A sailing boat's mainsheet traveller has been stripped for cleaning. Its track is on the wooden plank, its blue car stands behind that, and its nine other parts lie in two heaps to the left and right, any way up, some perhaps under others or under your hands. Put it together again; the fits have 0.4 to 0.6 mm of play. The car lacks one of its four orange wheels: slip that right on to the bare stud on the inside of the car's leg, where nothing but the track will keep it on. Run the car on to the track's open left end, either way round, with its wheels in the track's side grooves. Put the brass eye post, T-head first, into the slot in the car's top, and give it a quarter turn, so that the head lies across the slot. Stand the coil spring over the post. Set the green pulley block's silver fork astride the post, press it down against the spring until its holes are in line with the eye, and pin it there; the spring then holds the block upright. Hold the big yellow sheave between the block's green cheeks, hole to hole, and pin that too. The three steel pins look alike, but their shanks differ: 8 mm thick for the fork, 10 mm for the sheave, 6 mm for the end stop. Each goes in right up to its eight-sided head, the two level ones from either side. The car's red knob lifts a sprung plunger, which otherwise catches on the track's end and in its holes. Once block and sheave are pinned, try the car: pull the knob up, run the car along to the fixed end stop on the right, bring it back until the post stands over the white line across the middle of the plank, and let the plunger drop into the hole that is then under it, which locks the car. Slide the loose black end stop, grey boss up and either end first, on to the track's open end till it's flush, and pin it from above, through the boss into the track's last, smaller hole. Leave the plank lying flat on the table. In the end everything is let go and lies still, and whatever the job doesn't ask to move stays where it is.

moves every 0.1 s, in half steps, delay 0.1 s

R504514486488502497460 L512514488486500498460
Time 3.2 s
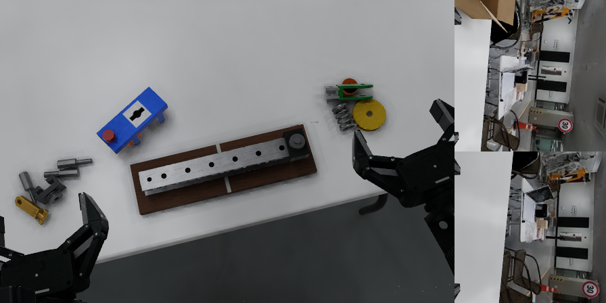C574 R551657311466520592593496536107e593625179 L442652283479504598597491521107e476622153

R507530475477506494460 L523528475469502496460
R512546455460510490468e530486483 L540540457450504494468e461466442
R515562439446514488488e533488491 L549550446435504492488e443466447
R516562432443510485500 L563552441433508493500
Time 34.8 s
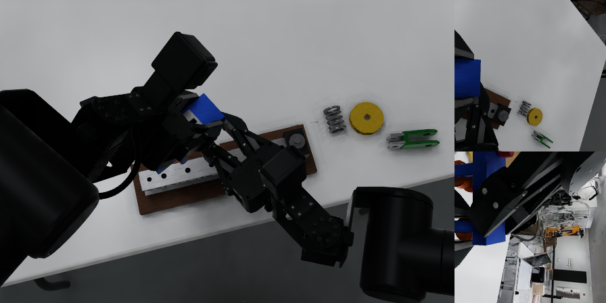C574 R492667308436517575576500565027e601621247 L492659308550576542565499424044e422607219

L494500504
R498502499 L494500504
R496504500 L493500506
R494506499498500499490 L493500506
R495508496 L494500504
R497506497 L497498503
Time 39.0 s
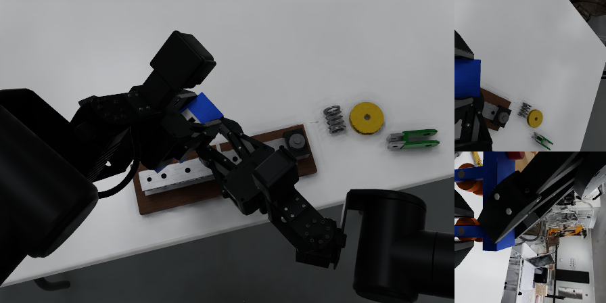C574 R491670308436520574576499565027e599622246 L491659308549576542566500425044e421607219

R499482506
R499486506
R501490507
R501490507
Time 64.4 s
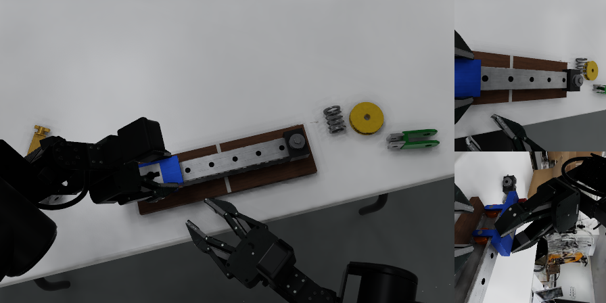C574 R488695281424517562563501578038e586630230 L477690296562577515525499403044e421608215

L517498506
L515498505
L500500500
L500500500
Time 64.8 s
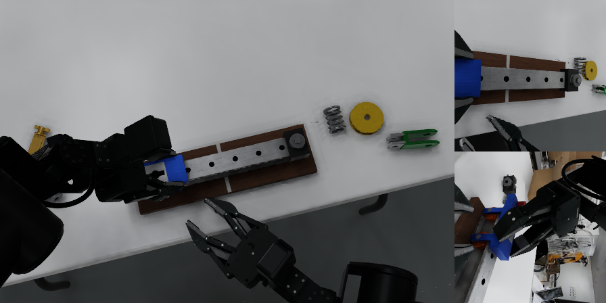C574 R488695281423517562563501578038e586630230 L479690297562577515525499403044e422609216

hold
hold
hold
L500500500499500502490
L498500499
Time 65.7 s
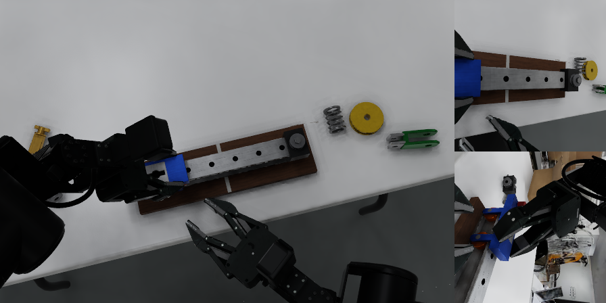C574 R488695281423517562563501578038e586630230 L479690297561578515525499403044e422609216

L520500505
L520500505
L518500504
L514500502
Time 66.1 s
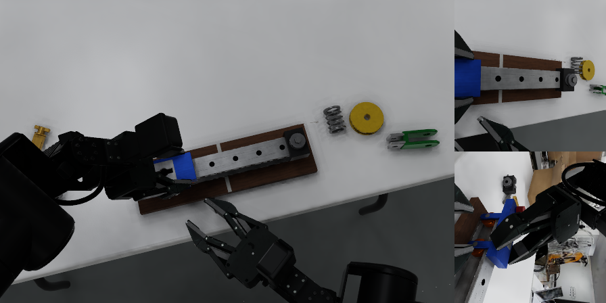C574 R488695281423517562563501578038e586630230 L482690298562577515525499403044e423609217

L513500501
L510500502
L508500502
L506500501
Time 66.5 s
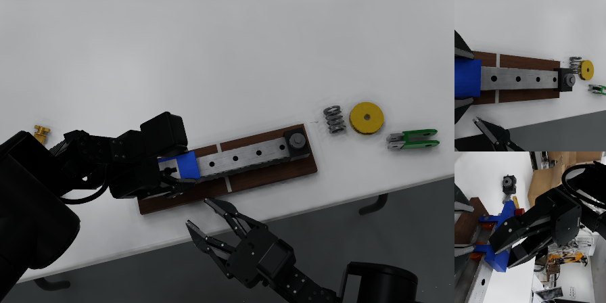C574 R488695281423517562563501578038e586630230 L483690298561577515525500403044e424610218

L504500500
hold
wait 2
R510482507506488492500 L502500501500502500514
R520462514512478484500 L502500501500502500514
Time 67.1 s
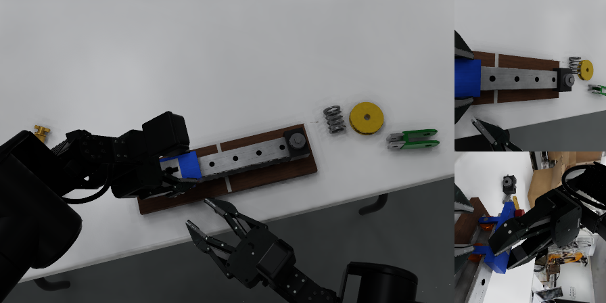C574 R488694281422519560560499580038e591628234 L484690298561577515524500403044e424610218

R541440530522466471500 L500500500500500500512
R547428533528456462500 L497502497
R552436544531452462500 L496474498
R550452543531452462500 L496446500
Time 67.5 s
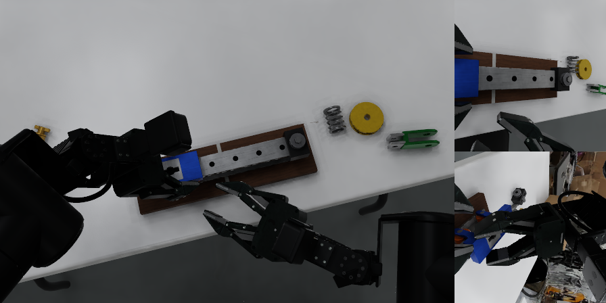C574 R496682287413531539531472591038e609616247 L484689298561578515525499403057e422608218

R554476545532452460500 L471428506514520513500
R555488543530452459500 L447426511527540523500
R556498546530454459500e523448537 L428446513532548530500
R554496545531454462500e513454533 L424468511533550533500
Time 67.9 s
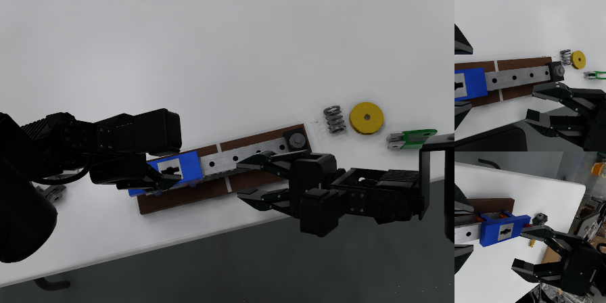C574 R507680293415551515484450585038e617603259 L476675299554583514499517401057e416601217

R555498548529456461500 L425484509533550533500
R554498549530456459500 L422492512533550533500
R553498547532454460500 L422496512533550533500
R554498545530454459500 L421498514533548533500
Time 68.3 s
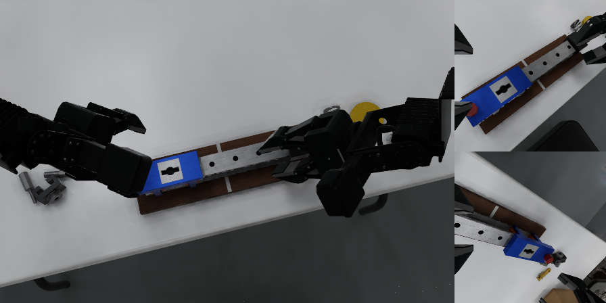C574 R518681301431573502443444560038e617594266 L462673301539590518456535417057e411594218

R554498545530454459500 L423498515533548533500
R551498546529452461500 L423498515533550533500
R552502544530452459500 L423496513534550531500
R551504546530454459500 L423496513532548530500
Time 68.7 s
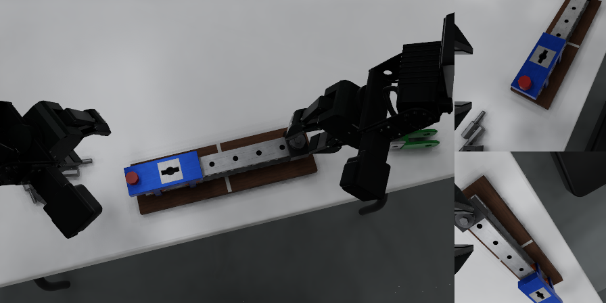C574 R529681309457590500412458522038e612586273 L447673304526592530421538451057e408588219

R551518541527454460500e462484524 L424504511531548532500e488486488
R553532542528454458500e457494522 L426510512533548533500e488490483
R546544534526458463500 L430534507532548530500
R540548532522462466500 L432558504530550531500
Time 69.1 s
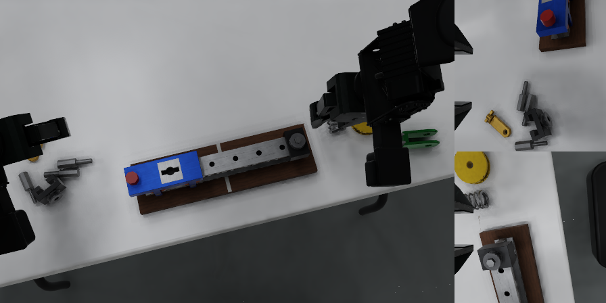C574 R539687318483598510402485484038e605583278 L431676308518587546403523493057e406586217

R532542521515474476500 L438578500527544528500
R520530514509482485500 L444588498523540526500
R511516505503490493500 L464576492516530518500
R502506501 L477556492510518511500
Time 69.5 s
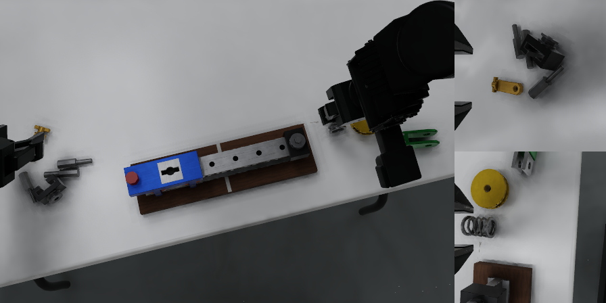C574 R544693321495599516405500469038e599584279 L420690310517580557403503525057e408590216

L489528495504508506500
L499514493
L503504499
hold
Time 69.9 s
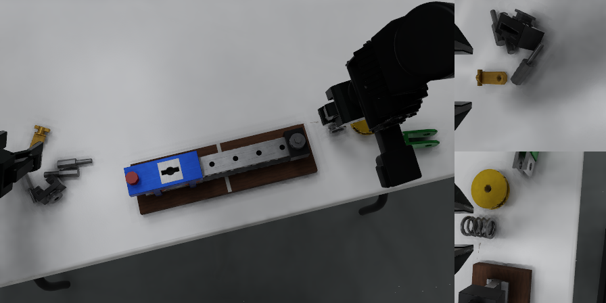C574 R544693321494599516405500469038e598584279 L418694309517580558404500528057e409592216

hold
hold
hold
R499512502500506500500 L500514500500500500486
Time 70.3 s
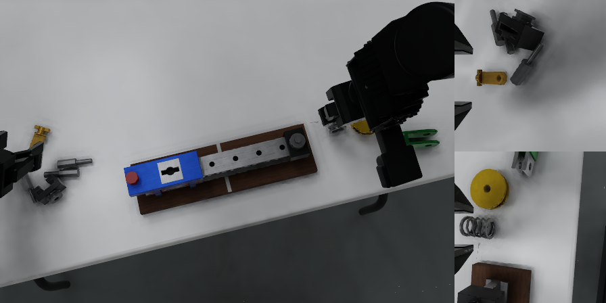C574 R544694321494599516405500469038e598585279 L418694309517580558404500528057e410593217

R500526504502512501500 L500526500500500500486
R501540503502514501500 L504540502498500499490
R501546503500512500500 L505546504
R497538501498508499500 L506538507
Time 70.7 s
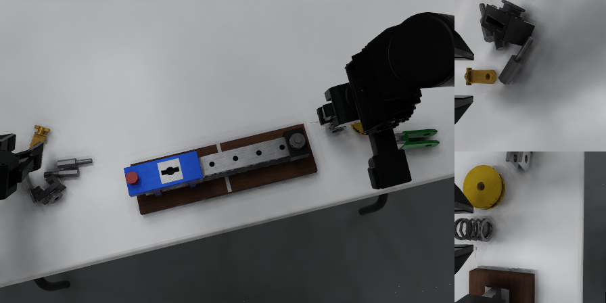C574 R544700323495598518403500477038e596588278 L418700310517580558404500528043e413596219

R498528499 L506528505
R499516497 L503514503
R502508496 L503506499
R502502496
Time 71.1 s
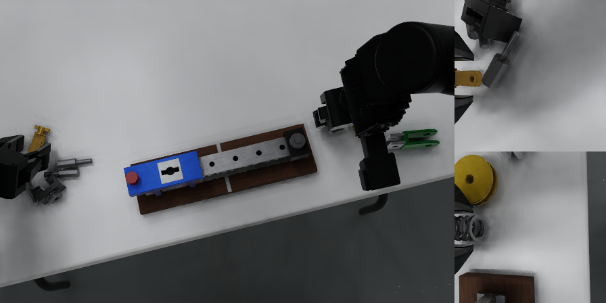C574 R544703323496598517402500479038e593590278 L419704311517580557404500528043e416599221

R502502496
hold
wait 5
R500500500500500500462 L500500500500500500460
R500500500500500500462 L499500502500500500460
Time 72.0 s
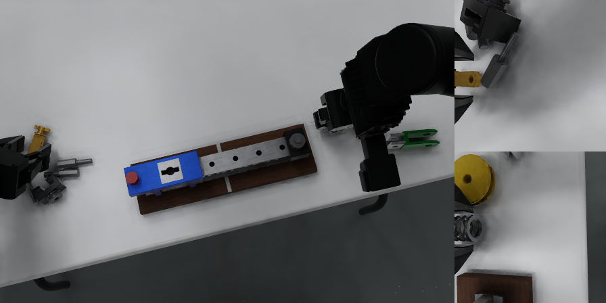C574 R544704322496598517402500479029e593591278 L419704311517580557404500528030e416599221

R500500500500500500472 L499500502500500500471
R500500500500500500472 L498500499500500500483
R500500500500500500472 L500500500500500500483
L500500500500500500483
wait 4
R500472500 L500468500
R500444500 L500436500
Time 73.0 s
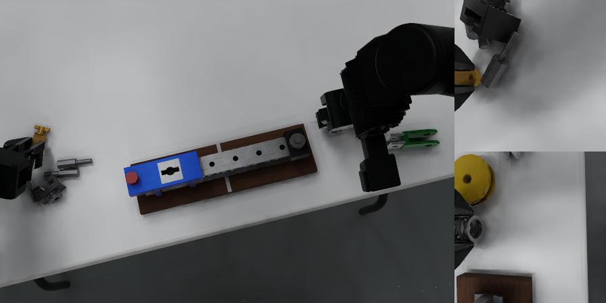C574 R544703321496599516402500478029e595589278 L420703310518581556404501529018e414597220

R484400497490514513490 L510410502504488473490
R471374487477528525490 L526404501507478446490
R465388486471538533490 L532418493507474437490
R460414477465542537490 L535430487504472434490
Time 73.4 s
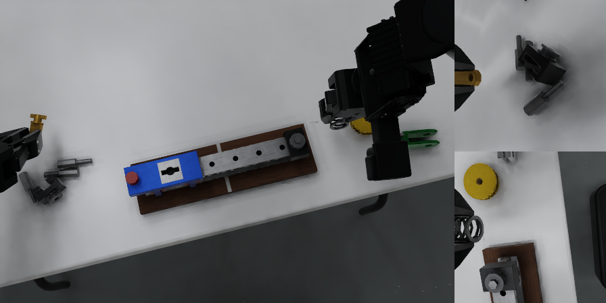C574 R539682318482598503402482498029e604583278 L426685310534570563406531516018e408592213

R461454471462542535490 L537438486504470434490
R463480470462542535490 L536440488504470434490
R462496467461544537490e522542471 L540454485504472434490
R463500470461546537490e522548466 L537464486504472434490
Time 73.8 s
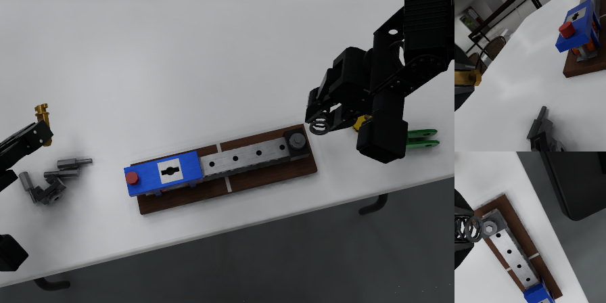C574 R530674311455588486415462536029e611586274 L434672308549545574432574500018e406592205

R462504467461546537490 L541484484503472433490
R464504468461546537490 L542494484505472432490
R464504468461546537490 L547502484503472431490e532556478
R464504468459546536490 L544506485501472432490
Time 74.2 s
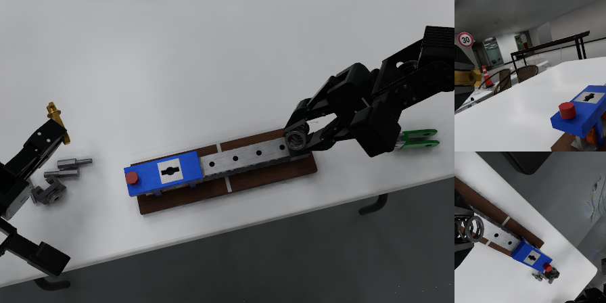C574 R522674305427566483445458572029e614595267 L442668306548517586477597493018e409599200

R461504464459544536490 L544506485498468433490
R460504464461544537490 L546506486494466433490
R460518462461544537490 L551502484489464433490
R459528459460542539490 L551502484486464436490
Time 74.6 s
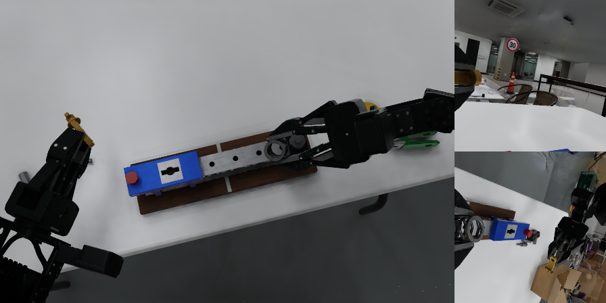C574 R514674299408540496483473595029e614605258 L450669304528502596528595490018e416608195

R464546463462540535490 L554500483482464439490
R468558470466536531490 L551500484478462439490
R475552477475526521490 L555498486476464438490
R482542483483520514490 L555498486478464439490e551538457
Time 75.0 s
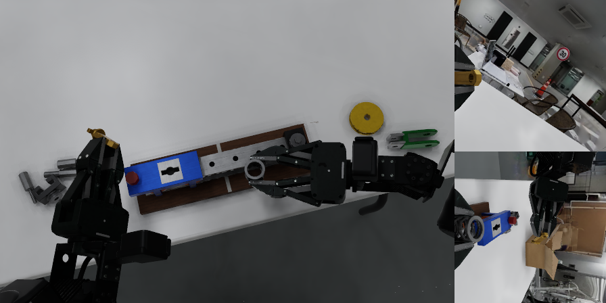C574 R507684293403520512511496599029e607617249 L459670301502511599569572491018e423615188

R492518494492510507490 L553496485478464439490e559540459
R495506496 L551498484477462436490
R500496504 L551496486478462439490
R499496502 L550494488478462439490
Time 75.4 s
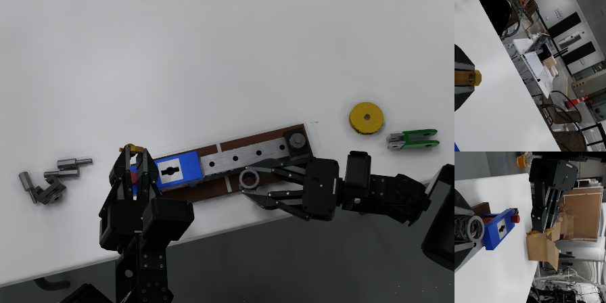C574 R506686292403518516516500599029e602621245 L469671298484532593594534504018e434622181

R499496502 L546502491480464442490
R499496502 L541510493482466448490
L525530494487480470490
L511540501496492489490
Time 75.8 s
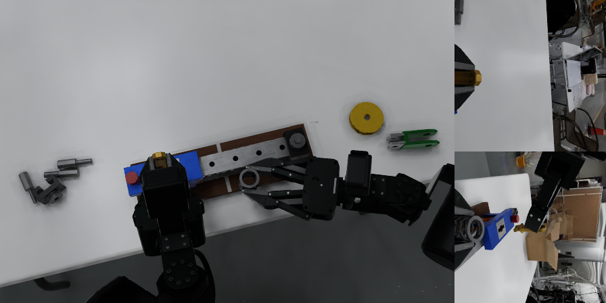C574 R506686292403517516516500599029e602621245 L477674296479550584597502523018e446627179

L500532500
L502508501
L501496503
L501496503
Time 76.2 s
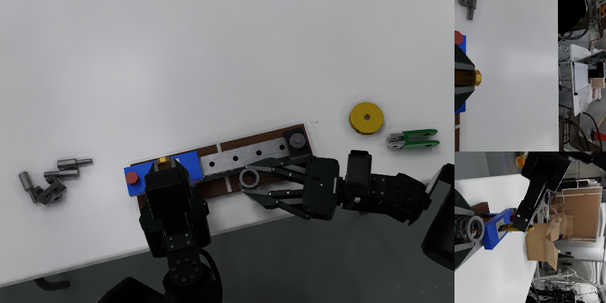C574 R506686292403517516516500599029e602621245 L477678295478551583597502524018e449628179

L501496503
L501496503
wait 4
L502500501503500499490
L506502501504500500490
L504510495
L504510495
L501508498
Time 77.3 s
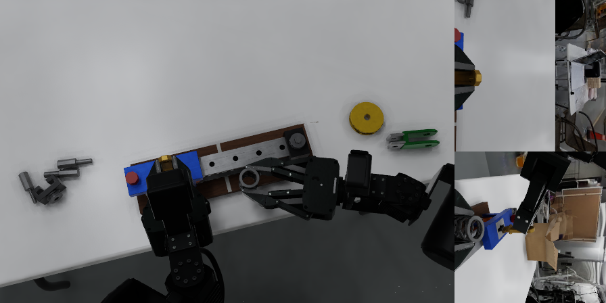C574 R506686292403517516516500599029e602621245 L478678296478549584597501524018e449628179

L501506498
L501506498
L501506498
L503506499
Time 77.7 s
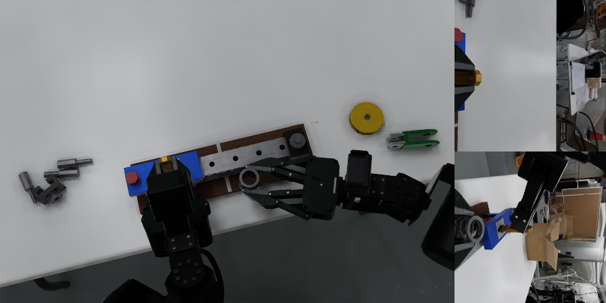C574 R506686292403517516516500599029e602621245 L477679296478549584597501524018e449628179

L503506499
L503510499
L502514501
L500518500
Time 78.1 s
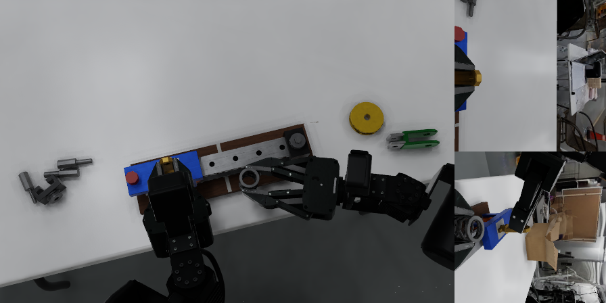C574 R506686292403517516516500599029e602621245 L478680296478548585597501524018e450628179

L500500500500500500490
L500500500
hold
L499506497
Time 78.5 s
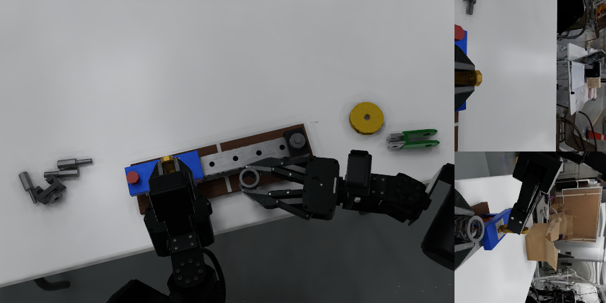C574 R506686292403517516516500599029e602621245 L478681296478549585597501524018e450629179

hold
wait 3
L499502497506500501490
L500504496514500504490
L500508496510504502490
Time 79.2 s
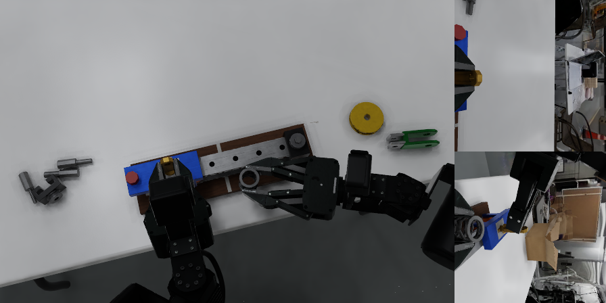C574 R506686292403517516516500599029e602621245 L478681296478544587597501524018e450629178

L499512497502508501490
L496510498499508502490
L496510498499508502490
L496510498497502501490
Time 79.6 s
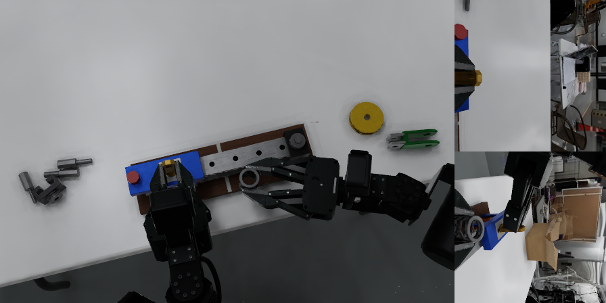C574 R506686292403517516516500599029e602621245 L478682296483542589598500519018e450628178

L497510497497496501490
L497508497497492501490
L497508497498490499490
L499508497498490499490
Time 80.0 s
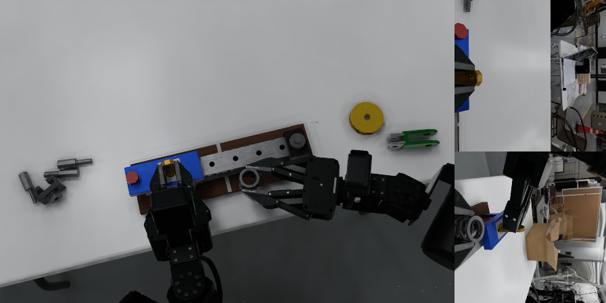C574 R506686292403517516516500599029e602621245 L478682296479542588597500523018e451629178

L499508497497490501490
L497510497497490501490
L499510497497490501490
L497510497497498501490
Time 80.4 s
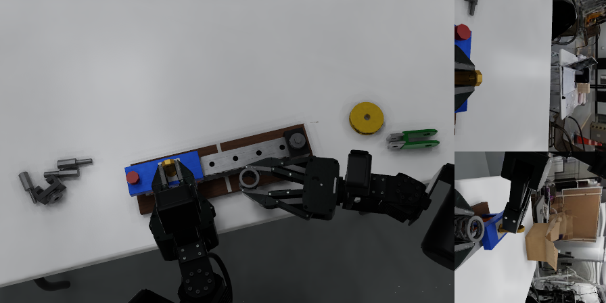C574 R506686292403517516516500599029e602621245 L478682296473542587595500530018e454629179

L497508497497506501490
L494508495497508501490e470494504
L494508495497508501490e469492505
L495508496497506501490
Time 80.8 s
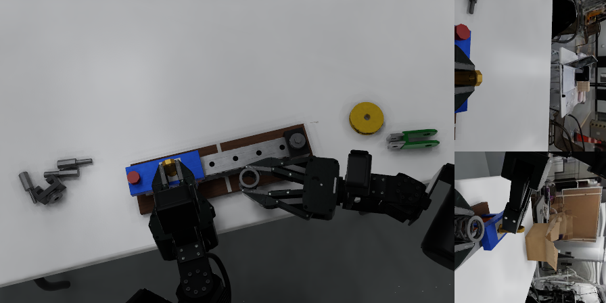C574 R506686292403517516516500599029e602621245 L478682296477542588597500526018e452629179

L497508497
L497506497
L497506497
L500500500500500500490
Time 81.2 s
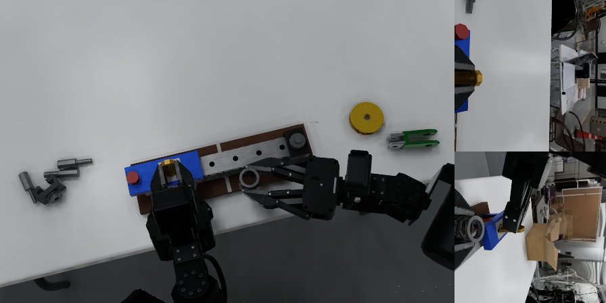C574 R506686292403517516516500599029e602621245 L478682296478542588597500525018e450629179

hold
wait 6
L496500500500512500490
L494500499500522500490
L487500499499534502490
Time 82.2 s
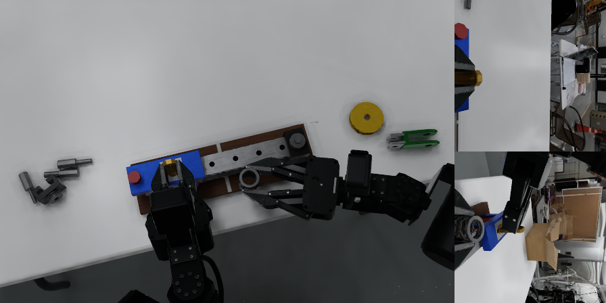C574 R506686292403517516516500599029e602621245 L478682296485542589599499517018e446627179

L489500499499546502490
L487500500500548504490
L487500500500548504490
L488500501501548503490
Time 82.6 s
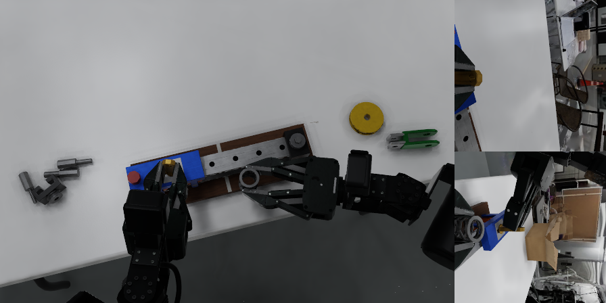C574 R506686292403517516516500599029e602621245 L478682296517542589598499482018e433621181

L488500503501548503490
L488500503499548502490
L489500504499548502490
L489500506501548503490
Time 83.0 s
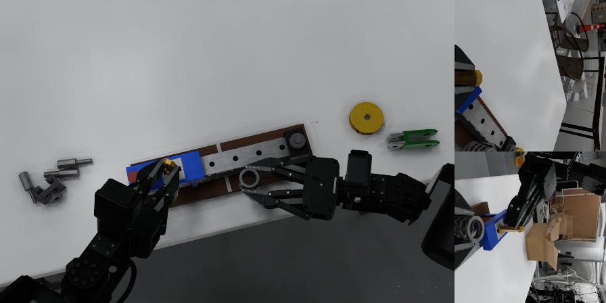C574 R506686292403517516516500599029e602621245 L478682296548542577585498448018e425616187

L490500507501548503490
L492500507501548503490
L492500507501548503490
L494500508501546503490e514506555
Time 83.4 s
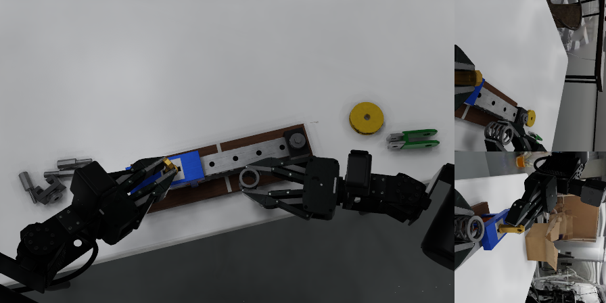C574 R506686292403517516516500599029e602621245 L477682296572542555561498421018e423615196

L496500509501546503490e522508561
L497500507502542501490
L499500506502540501490
L500500504500530500490
